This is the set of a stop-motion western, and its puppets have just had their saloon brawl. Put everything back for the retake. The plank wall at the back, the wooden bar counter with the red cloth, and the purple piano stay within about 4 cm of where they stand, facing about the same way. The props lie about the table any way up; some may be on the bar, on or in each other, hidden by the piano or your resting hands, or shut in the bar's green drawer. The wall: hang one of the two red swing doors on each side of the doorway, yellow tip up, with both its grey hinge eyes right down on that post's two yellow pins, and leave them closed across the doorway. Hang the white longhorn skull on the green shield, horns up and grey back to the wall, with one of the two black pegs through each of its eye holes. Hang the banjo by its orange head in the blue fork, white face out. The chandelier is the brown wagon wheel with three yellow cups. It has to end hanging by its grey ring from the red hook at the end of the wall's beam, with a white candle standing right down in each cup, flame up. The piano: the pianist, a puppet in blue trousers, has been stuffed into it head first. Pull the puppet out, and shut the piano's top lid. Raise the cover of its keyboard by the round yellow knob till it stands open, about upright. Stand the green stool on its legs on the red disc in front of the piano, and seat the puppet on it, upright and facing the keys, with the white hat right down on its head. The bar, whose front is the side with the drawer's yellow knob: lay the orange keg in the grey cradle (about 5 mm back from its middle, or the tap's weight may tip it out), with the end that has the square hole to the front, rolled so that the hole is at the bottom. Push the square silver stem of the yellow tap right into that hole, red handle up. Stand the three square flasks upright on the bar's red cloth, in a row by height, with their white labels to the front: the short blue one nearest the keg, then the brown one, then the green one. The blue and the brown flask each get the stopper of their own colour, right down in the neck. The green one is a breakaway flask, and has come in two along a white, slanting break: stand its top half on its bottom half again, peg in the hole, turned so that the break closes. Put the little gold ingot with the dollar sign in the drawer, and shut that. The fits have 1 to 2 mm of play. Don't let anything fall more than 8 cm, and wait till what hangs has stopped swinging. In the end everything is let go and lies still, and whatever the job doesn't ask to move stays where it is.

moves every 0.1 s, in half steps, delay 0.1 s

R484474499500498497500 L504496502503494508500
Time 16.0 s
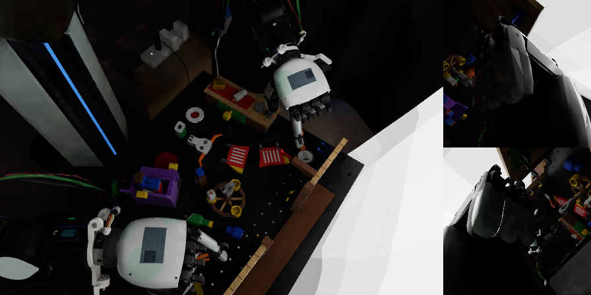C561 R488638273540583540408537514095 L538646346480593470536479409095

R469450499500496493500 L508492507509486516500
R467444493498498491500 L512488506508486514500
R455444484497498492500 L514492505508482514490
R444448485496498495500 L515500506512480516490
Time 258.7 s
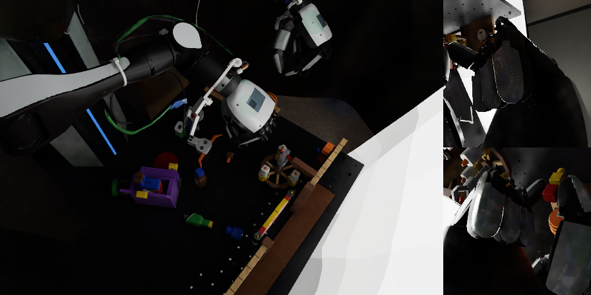C561 R514651344523592532420499560015 L538642378450557434586520453000

L494550482487494512500
L492548483486494511500
L492540489493498508500
L490530487493500508500
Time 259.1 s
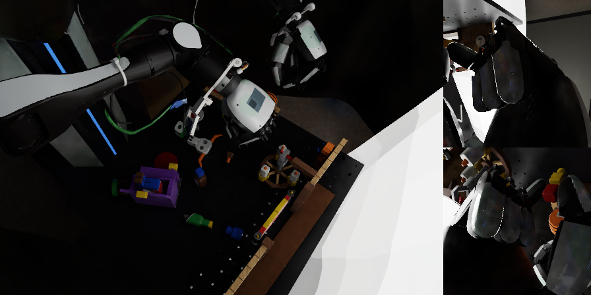C561 R514650344523592532420499560015 L537648375450547427587522455000

L492522486492498506500
L493522488494498505500
L492520489494498505500
L493516488494498505500
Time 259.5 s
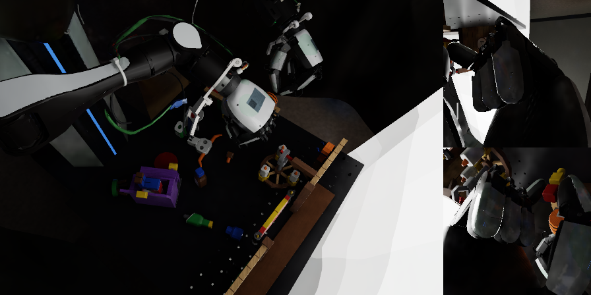C561 R514650344523592532420499560015 L536651373450541424587523455000

L493516490494500505500
L493516490494500505500
L495514494
L496508495
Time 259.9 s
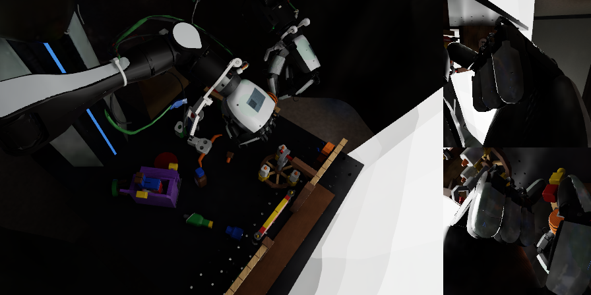C561 R514650344523592532420499560015 L535653371450536422586523455000

L499504498
hold
hold
R504500505 L499502498
R507498510500498500490 L495502496
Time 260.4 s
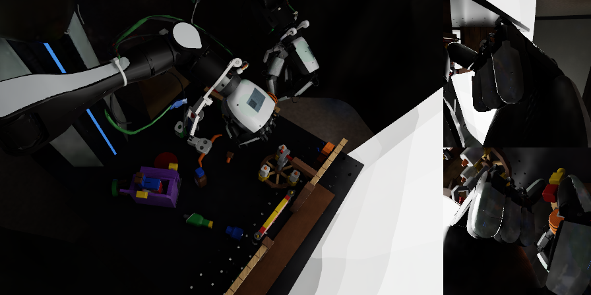C561 R514651344523592532420499560015 L535654371449536421586523455000

R510498513 L492500496
R510500513502498499490 L490500493
R510500513 L488498491
R507500510 L492498493
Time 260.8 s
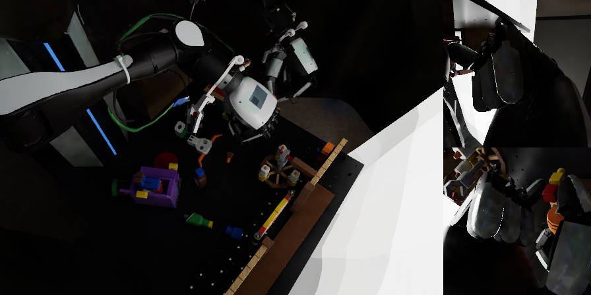C561 R516651346523592533419499559015 L534654370450536422586523455000

R504500505 L495498496
L499500498
hold
hold
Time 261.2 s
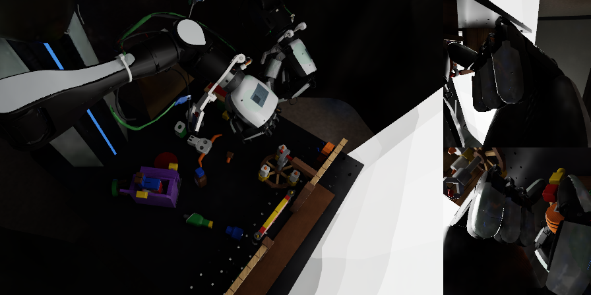C561 R516651347523592533419499558015 L533654369449536422586523455000

hold
hold
R500496497499498498490
R500494497
R500494497
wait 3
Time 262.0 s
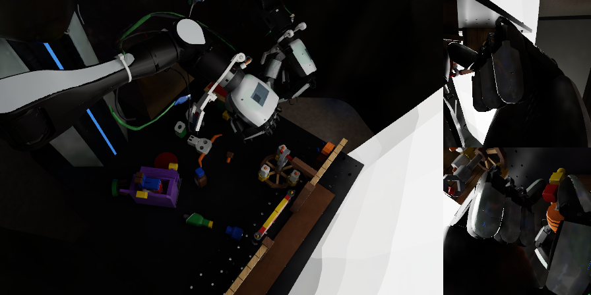C561 R517650347523592533418500558015 L533654369449536422586523455000

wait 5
R500502500
R501502502498502501490
R502502503
R502502506
R502500506
R501500502
hold
